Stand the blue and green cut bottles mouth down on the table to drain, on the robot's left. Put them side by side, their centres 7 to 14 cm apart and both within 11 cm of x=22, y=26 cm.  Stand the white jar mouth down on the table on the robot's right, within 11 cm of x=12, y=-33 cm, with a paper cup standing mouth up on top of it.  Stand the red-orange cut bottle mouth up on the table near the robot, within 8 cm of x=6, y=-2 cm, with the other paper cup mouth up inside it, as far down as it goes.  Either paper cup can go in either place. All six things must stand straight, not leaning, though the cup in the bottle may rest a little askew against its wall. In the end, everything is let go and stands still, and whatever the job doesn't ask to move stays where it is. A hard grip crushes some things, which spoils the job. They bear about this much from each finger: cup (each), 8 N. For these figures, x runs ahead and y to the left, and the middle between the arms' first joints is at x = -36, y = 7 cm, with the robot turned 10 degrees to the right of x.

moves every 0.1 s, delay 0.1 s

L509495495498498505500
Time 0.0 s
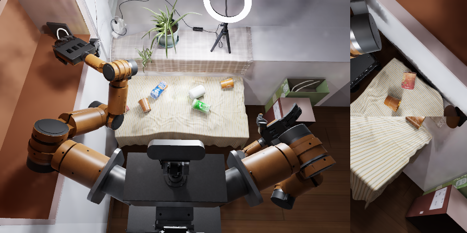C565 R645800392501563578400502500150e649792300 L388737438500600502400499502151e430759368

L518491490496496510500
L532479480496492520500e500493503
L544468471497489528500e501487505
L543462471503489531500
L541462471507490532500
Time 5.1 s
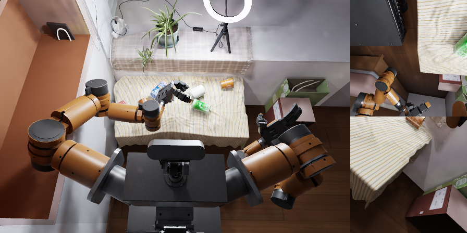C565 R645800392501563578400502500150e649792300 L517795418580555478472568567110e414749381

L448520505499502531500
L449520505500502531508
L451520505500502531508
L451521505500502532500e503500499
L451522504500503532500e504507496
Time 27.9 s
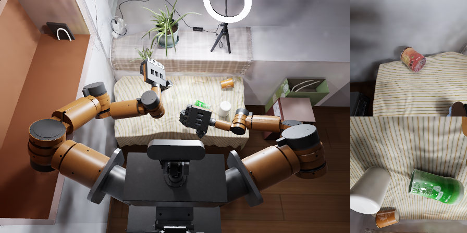C565 R534831401513585552569530434066e657775364 L468790444452588502447469579118e417753378

R513499496523485482500
R513499495522486482500
R512499496521487484500
R511501495519488485500
R506507497511493491500
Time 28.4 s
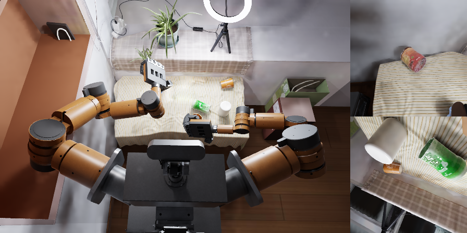C565 R541831398517548586592523469066e660770367 L468790444452588502447469579118e417753378

R502513498503497497500
R501514500
R500512501
R500508500
R500504500
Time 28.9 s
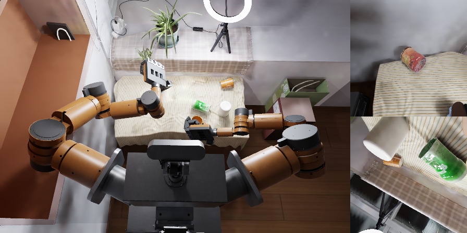C565 R542837398515541590595520475066e659770368 L468790444452588502447469579118e417753378

R501501500500500500516
R501500499500500500516
R503500499500500500520
R505500499500500500515
R503500500
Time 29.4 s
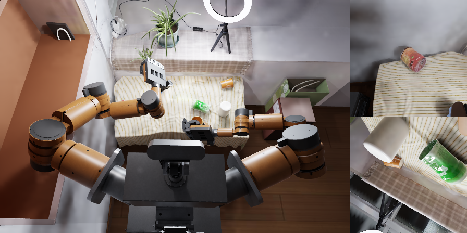C565 R543837397515541590595520475096e659770367 L468790444452588502447469579118e417753378

hold
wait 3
R500489500
R500477500
R500462500
R500452500
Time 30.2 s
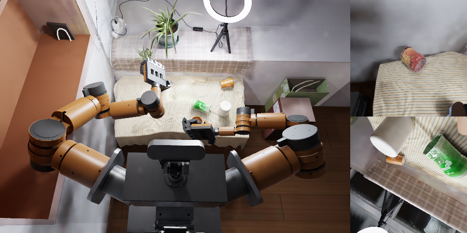C565 R544830397515541590595519475098e662769367 L468790444452588502447469579118e417753378

R504456506501502502500
R509462511502504503500
R525469524503509505500
R540473538505514508500
R546475542505516509500e530506466
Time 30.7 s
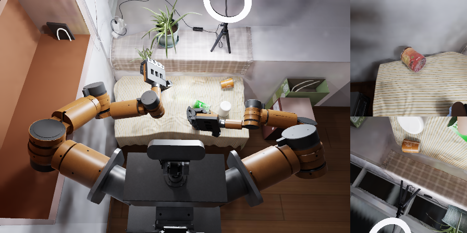C565 R552808406522538590590527466097e671768362 L468790444452588502447469579118e417753378

R548474543505516509500
R549475544505517509500
R548474544505517509500
R547474543504516509500
R547474543505516509500
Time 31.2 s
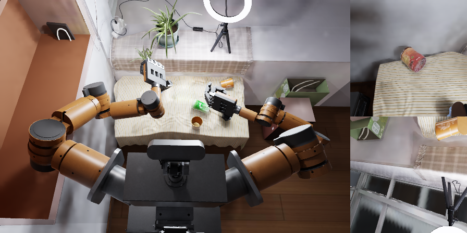C565 R579793430543535583569546444097e681772346 L468790444452588502447469579118e417753378

R546474543505516509500
R545475542505516509500
R530483528504511506500
R516491514501505503500
R507496506
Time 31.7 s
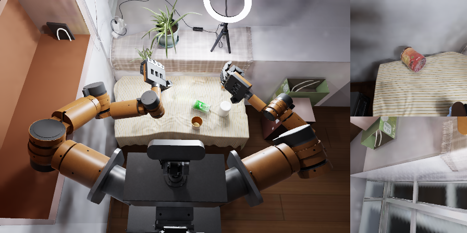C565 R600781450558536573546560434097e680777339 L468790444452588502447469579118e417753378

R501499502e498503498
hold
hold
hold
hold
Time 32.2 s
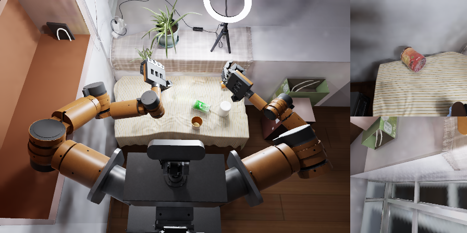C565 R601781451559536572545560434097e679777339 L468790444452588502447469579118e417753378

L499505497499499499500e500499500
L496519488496497498500e500498501
L489535478493495498500e499495503
L478544470492492498500e497493505
L464546466492488498500e496492506
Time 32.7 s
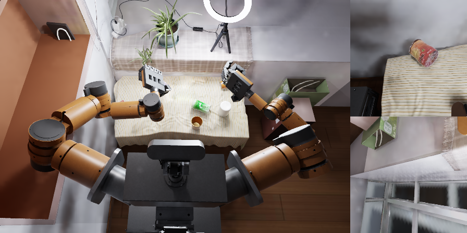C565 R601780451559536572545560434097e679777339 L464802436456589491440478577118e416752379

L452542467494484500500e496490507
L441532471497481503500e498489506
L436520476501480504500e497489507
L438508482505480505500e497489506
L445499488507483505500e498490505
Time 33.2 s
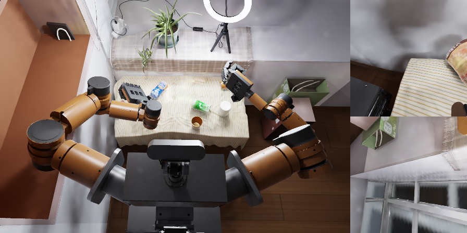C565 R601780451559536572545560434097e679777339 L434820420462588472417481552118e414746382

L458495492506487504500e498492504
L475495496504492503500e499495502
L492498500502498501500e500498501
hold
hold
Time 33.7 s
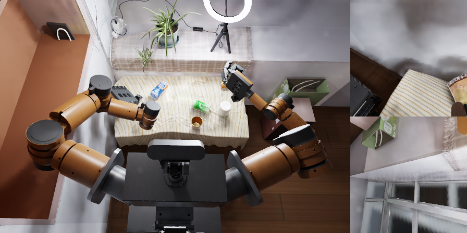C565 R601780451559536572545560434097e679777339 L418819417462589473411473536118e414744383

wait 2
L499510500
L499520500
L500524499
L500526499499499501500
L499526498
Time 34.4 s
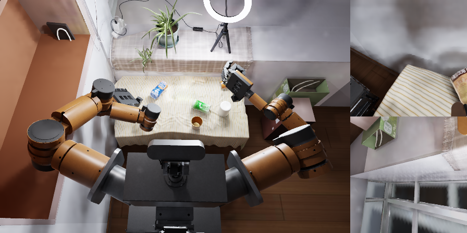C565 R601780451559536572545560434097e679777339 L418829417462588472411473536118e415750380

L500526498e501523486
L500523499e500522486
L499521498
L499514499500500500490
L499509499500500500490
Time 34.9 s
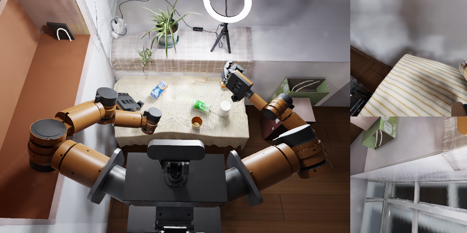C565 R601780451559536572545560434097e679777339 L418839417462588472411473536113e417758374

L499504501500500500485
L498500502500500500485
L498500502500500500485
L499500501500500500485e496504499
hold
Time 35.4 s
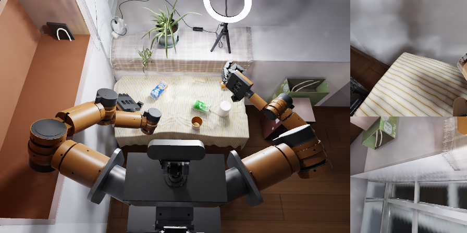C565 R601780451559536572545560434097e679777339 L418841418462588472411473536080e417759373

hold
hold
hold
hold
L500497500
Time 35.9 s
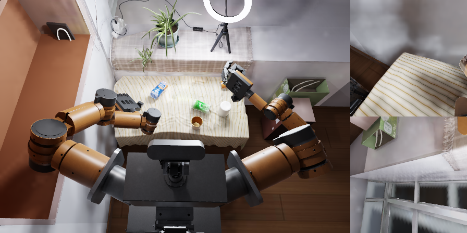C565 R601780451559536572545560434097e679777339 L417841418462588472411473536078e416760373

L500494500
L500488500
L500483500
L500485501
L500488501
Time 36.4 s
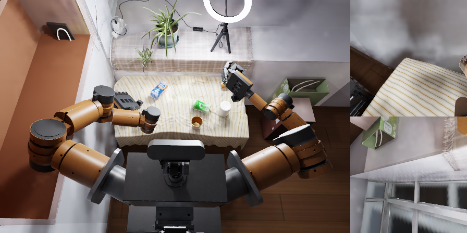C565 R601780451559536572545560434097e679777339 L417835417462588472411473536078e414758376

L500494501
Le497504499
Le497504499
hold
hold
